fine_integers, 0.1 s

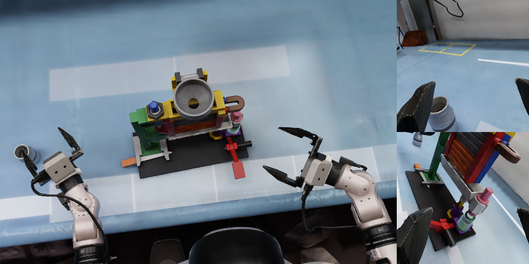R 257 -142 170, 53 83 -15, 79 -43 43, 82. L 334 359 114, 85 53 -5, 52 -85 -10, 83. Camera 86 37 952, 28 -3 -96, -10 -100 0
25739,-14176,17028,-16034,-14237,-17790,8220,33424,35872,11420,-19495,-4503,-18043,8257

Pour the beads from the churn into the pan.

25748,-14172,17053,-16044,-14242,-17792,8260,31855,37852,8910,-20222,-5042,-17579,8356
